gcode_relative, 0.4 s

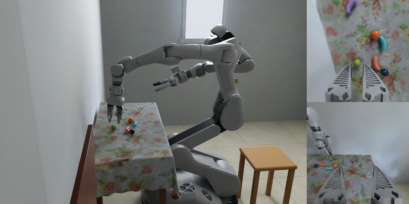R 358 -258 172, 93 0 -36, 1 -100 1, 119. L 646 54 62, 11 -4 -99, -96 25 -12, 47. Camera 573 1787 811, -9 -93 -34, -100 10 0

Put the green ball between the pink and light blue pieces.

T2 G91 G1 X3.5 Y-0.1 Z-19.6 A0.0 B0.0 C0.0 S48.4
